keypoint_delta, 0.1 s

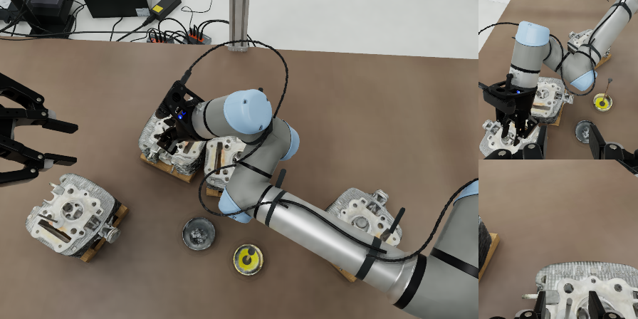R -167 670 367, -65 71 27, 39 0 92, 44. L -218 372 181, 65 74 15, 12 10 -99, 44. Camera 846, 3 92 40, 100 -3 0

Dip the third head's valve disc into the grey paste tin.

R502502501502500504498499495 L500500500500499504501500495
